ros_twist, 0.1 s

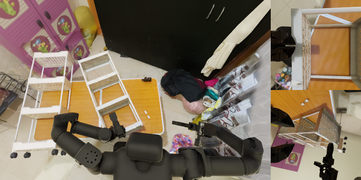R 270 -255 291, 24 94 -26, -16 30 94, 46. L 187 149 225, 2 0 -100, 45 -90 1, 4. Camera 46 45 1427, 39 0 -92, 3 -100 1

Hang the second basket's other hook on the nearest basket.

right_twist: {linear: {x: 0.000, y: 0.000, z: 0.000}, angular: {x: 0.00, y: 0.00, z: 0.00}}
right_gripper: {position: 0.046}
left_twist: {linear: {x: 0.009, y: 0.002, z: -0.010}, angular: {x: 0.00, y: 0.00, z: 0.00}}
left_gripper: {position: 0.000}
